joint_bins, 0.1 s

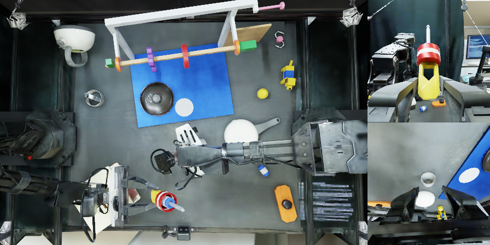R joints 4 26 -3 -3 77 -15, -21 -55 65, 7 -19 -98, 93 37 0, 62. L joints -38 7 54 144 87 -162, -146 69 244, 0 -94 34, -100 0 -1, 32. Camera 3 -10 870, 6 1 -100, 0 -100 -1

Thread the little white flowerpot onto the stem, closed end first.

128 130 132 128 122 128 255 128 128 128 128 128 128 81
